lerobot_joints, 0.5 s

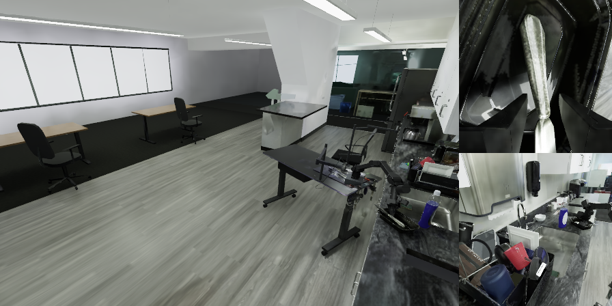R joints -55 146 130 -40 14 -48, 319 -535 197, 11 -58 -81, -24 -80 55, 29. Camera 208 -2235 1180, -56 73 -38, 79 61 0
{"j1.pos": -55.2, "j2.pos": 146.3, "j3.pos": 130.3, "j4.pos": -40.4, "j5.pos": 14.2, "j6.pos": -47.5, "grip.pos": 34}

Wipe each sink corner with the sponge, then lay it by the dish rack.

{"j1.pos": -54.5, "j2.pos": 140.7, "j3.pos": 126.4, "j4.pos": -40.4, "j5.pos": 15.0, "j6.pos": -44.4, "grip.pos": 35}
